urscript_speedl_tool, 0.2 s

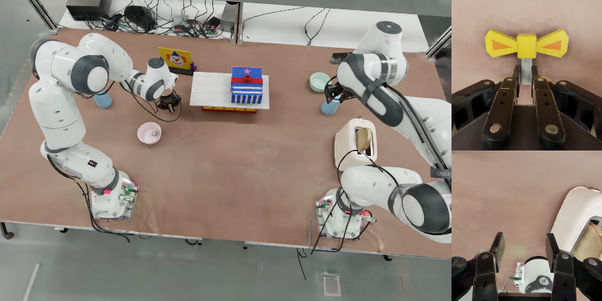R 455 843 592, -1 100 0, 99 1 12, 45. L -273 1170 754, 0 100 0, 92 0 39, 11. Camera 1190, 2 92 40, 100 -2 0

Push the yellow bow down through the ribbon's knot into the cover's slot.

speedl(in_tool([0.032, -0.110, -0.014, 0.23, -0.03, -0.09]), a=5) # right
rq_move(121) # right
speedl(in_tool([-0.006, 0.007, -0.091, -0.01, 0.00, 0.04]), a=5) # left
rq_move(254) # left
